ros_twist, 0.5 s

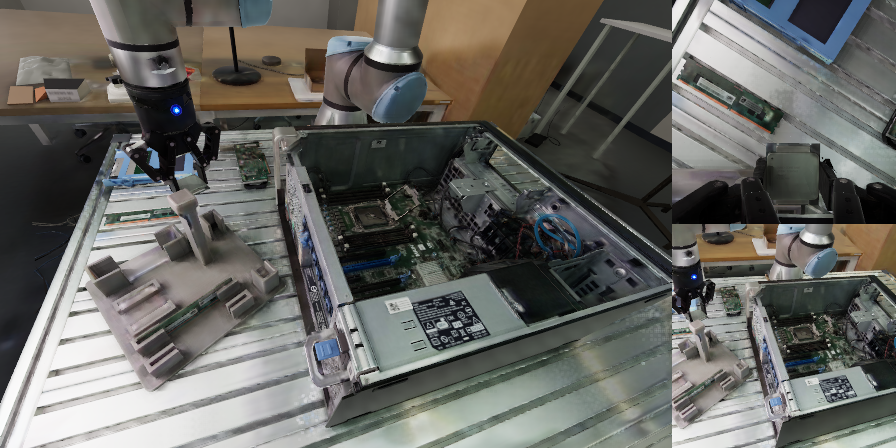R 367 251 84, 1 0 -100, -86 -51 -1, 44. Camera 270 684 415, -28 -63 -72, -95 29 12

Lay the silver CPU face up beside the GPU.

twist: {linear: {x: -0.096, y: -0.031, z: -0.113}, angular: {x: 0.00, y: 0.00, z: 0.02}}
gripper: {position: 0.004}
